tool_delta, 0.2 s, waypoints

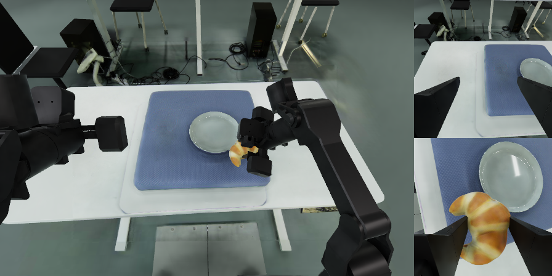R 123 483 306, -39 89 26, 17 -20 96, 56. L -237 325 257, 0 60 80, 100 -3 2, 86. Camera 617, 1 82 57, 100 -1 0

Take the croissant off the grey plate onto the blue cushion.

R475476523509496494499 L500500500
